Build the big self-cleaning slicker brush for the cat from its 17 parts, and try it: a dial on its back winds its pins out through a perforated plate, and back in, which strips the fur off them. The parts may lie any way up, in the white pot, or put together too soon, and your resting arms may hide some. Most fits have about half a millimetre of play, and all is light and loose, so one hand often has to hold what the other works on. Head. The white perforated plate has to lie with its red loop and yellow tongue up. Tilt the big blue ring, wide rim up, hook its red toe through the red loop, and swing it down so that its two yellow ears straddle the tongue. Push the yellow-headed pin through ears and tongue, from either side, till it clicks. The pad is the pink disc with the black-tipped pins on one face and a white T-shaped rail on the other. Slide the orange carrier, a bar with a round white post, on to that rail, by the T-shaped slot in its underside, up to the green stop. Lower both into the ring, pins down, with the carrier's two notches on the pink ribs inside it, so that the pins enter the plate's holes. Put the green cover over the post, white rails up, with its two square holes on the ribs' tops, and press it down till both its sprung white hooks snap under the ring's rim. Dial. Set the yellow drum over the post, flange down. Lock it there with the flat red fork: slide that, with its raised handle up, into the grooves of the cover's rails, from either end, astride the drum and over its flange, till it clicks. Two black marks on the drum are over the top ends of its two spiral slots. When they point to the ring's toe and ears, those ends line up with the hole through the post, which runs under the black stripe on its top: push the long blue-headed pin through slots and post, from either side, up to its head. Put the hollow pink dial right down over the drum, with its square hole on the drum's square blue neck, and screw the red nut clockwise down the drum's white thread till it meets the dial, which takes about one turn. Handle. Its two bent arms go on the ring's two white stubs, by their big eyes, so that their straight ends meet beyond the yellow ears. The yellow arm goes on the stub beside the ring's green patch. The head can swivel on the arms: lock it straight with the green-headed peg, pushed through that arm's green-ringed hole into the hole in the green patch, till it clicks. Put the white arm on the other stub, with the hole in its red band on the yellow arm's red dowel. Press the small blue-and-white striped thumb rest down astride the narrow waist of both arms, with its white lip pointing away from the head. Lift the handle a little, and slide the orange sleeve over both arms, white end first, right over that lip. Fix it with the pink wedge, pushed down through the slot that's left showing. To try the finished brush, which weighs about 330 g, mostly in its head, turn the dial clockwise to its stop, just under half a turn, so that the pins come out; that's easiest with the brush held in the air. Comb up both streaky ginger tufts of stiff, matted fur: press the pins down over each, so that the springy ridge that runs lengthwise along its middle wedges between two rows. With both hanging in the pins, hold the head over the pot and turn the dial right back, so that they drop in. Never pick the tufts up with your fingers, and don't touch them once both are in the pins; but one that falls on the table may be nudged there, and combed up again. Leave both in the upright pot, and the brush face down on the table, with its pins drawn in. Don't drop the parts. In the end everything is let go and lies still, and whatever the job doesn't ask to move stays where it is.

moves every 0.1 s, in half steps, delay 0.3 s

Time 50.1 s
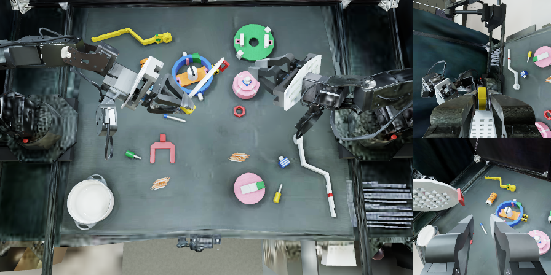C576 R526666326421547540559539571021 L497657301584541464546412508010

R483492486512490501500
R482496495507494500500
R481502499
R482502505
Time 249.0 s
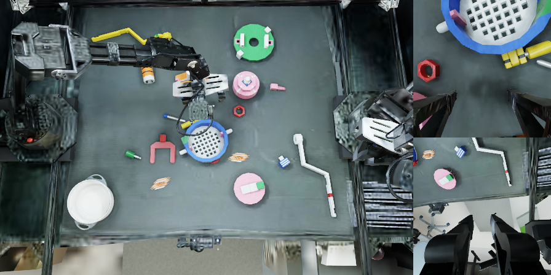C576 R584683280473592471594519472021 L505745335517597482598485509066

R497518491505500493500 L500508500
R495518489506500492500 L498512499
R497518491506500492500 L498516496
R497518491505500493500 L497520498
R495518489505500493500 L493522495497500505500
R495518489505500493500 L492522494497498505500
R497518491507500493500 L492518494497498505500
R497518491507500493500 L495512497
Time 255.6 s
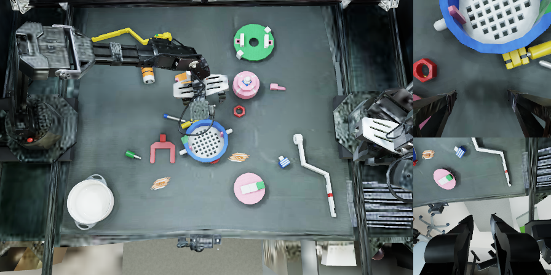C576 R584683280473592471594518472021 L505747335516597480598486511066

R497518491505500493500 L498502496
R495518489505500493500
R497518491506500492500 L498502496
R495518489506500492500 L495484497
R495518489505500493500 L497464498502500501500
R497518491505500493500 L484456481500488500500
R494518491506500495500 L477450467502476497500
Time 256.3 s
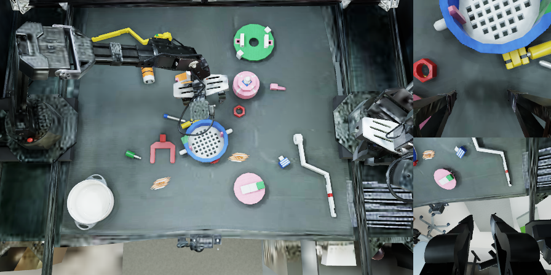C576 R584683280473592471594518472021 L505747335516597480598486511066

R494518491506500495500 L465464452502472497500
R497518491506500492500 L461480444502474497500
R497518491506500492500 L466490450504480498500
R497518491506500492500 L470494460504484498500
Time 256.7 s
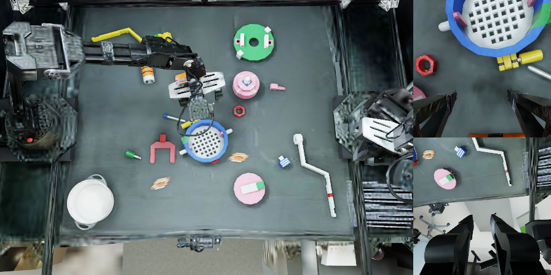C576 R584683280473592471594519472021 L500741332517597482596487524066

R497520491506500492500 L475494466502486497500
R497518491506500492500 L478498472501490498500
R495518489505500493500 L482498477501492498500
R495518489505500493500 L485498480501494498500
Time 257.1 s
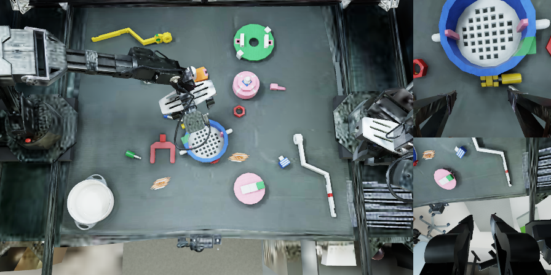C576 R584683280473592471594519472021 L495741325520597485592487537066

R495518489505500493500 L486498481501494498500
R497518491506500492500 L490500483
R496518492507500493500 L494504488
R497518491506500492500 L494508491
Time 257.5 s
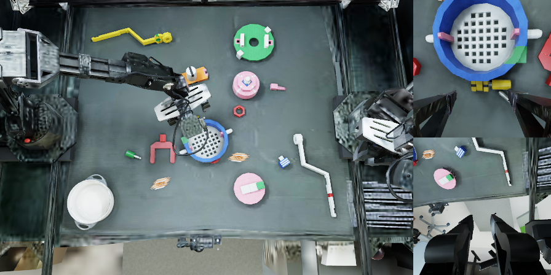C576 R584683280473592471594519472021 L493741323521597487590487542066

R497518491505500493500 L494508491
R496518492505500493500 L494506491
R495518489505500493500 L495506489
R496518492507500493500 L495504489
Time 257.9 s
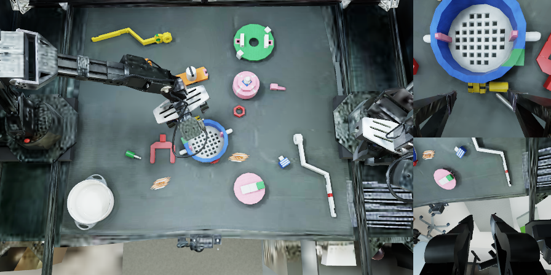C576 R584683280473592471594518472021 L493742322522597487589486543066

R496518492507500493500 L494504491
R495518489505500493500 L494504491
R495518489506500492500 L494504491
R495520489506500492500 L495504489
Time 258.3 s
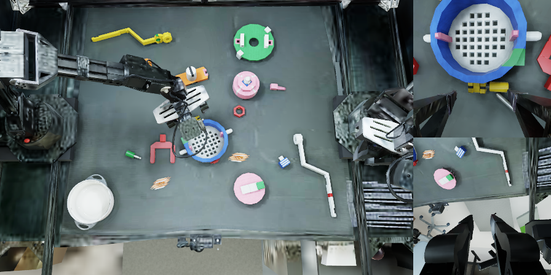C576 R584683280473592471594519472021 L493742322522597487589485543066

R495518489505500493500 L495504489
R494518491506500495500 L495502489
R494518491506500495500 L495502489
R497518491506500492500 L494506491
R497518491506500492500 L494506491
R497518491506500492500 L494506491
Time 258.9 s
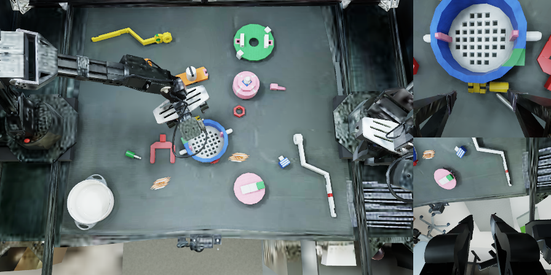C576 R584683280473592471594519472021 L493742322522597487589485543066

R497520491506500492500 L494502491
R497518491506500492500 L496504492
R495518489505500493500 L496504492
R495518489505500493500 L497502493
R495520489507500493500 L497502493
R497518491505500493500 L496502495
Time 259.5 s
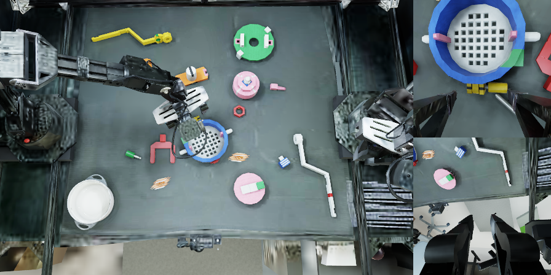C576 R584683280473592471594519472021 L492742322522597487589486543066

R496520492506500492500 L496502495
R497518491506500492500 L496500495
R497518491506500492500 L496502495
R496518492507500493500 L498500496
R494518491506500495500 L498500496
R495518489505500493500
R497518491506500492500 L498500496
R497518491506500492500 L498500496
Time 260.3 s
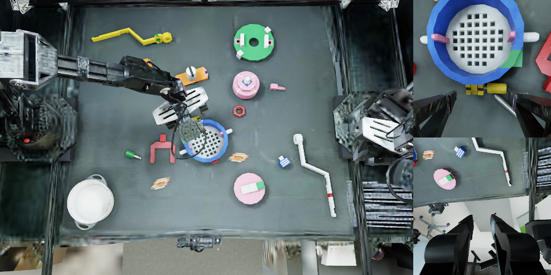C576 R584683280473592471594519472021 L492742322522597487589486543066

R497518491506500492500 L499500494
R495518489505500493500 L500500493
R497518491505500493500 L500500493
R495518489505500493500 L502498494
R495518489505500493500 L499500497
R495518489506500492500 L498502496
R497518491505500493500
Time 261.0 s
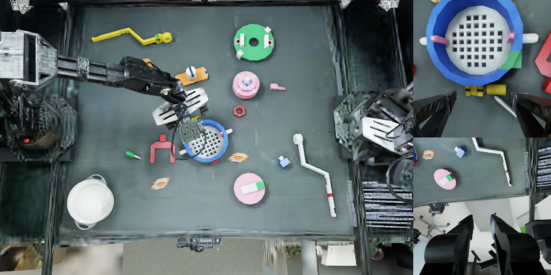C576 R584683280473592471594519472021 L492742321522597487589486542066

R497520491507500493500
R495518489507500493500
R496518492506500492500
R498518489506498492500
R497518491506500492500
R496518492506500495500
R495518489505500493500
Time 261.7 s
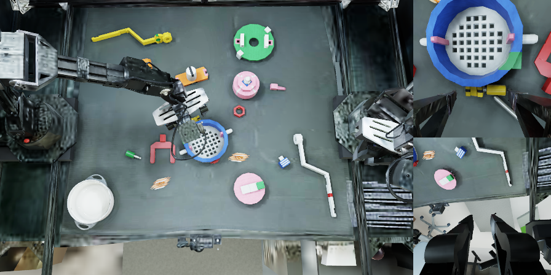C576 R584683280473592471594518472021 L492742321522597487589486542066

R495518489505500493500
R497518491506500492500
R497520491506500492500
R497518491506500492500
